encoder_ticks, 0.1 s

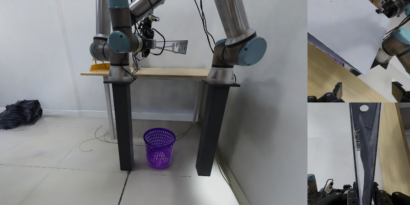R joints 192 -57 92 -30 -150 99, 13 116 207, 95 -31 5, 7 6 -100, 27. L joints 63 -81 85 -58 -104 -60, 374 195 287, -62 5 -78, -48 77 43, 87. Camera -804 40 149, 94 6 -35, 7 -100 1
4227,1400,3098,1708,341,3176,27,2769,1127,3019,1389,868,1360,87

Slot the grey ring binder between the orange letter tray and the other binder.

4227,1400,3098,1708,341,3176,0,2715,1374,2877,1626,748,1126,88
